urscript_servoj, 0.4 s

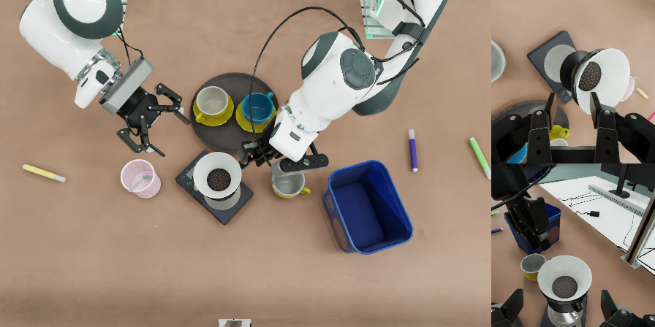R joints 34 8 1 -121 96 162 -112, 579 -126 301, 45 70 -56, 84 -54 0, 88. L joints -21 29 -15 -95 -19 145 -40, 607 36 241, 16 -46 -87, 28 -83 49, 42. Camera 880 28 1038, -32 -1 -95, -1 100 0
servoj([0.5873, 0.1355, 0.0109, -2.1172, 1.6789, 2.8237, -1.9491]) # right
rq_move(0) # right
servoj([-0.3746, 0.5141, -0.2674, -1.6522, -0.3263, 2.5331, -0.6988]) # left
rq_move(134) # left

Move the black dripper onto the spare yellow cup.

servoj([0.5871, 0.1368, 0.0108, -2.1170, 1.6781, 2.8233, -1.9486]) # right
servoj([-0.3955, 0.5810, -0.2679, -1.6191, -0.3151, 2.5718, -0.7081]) # left
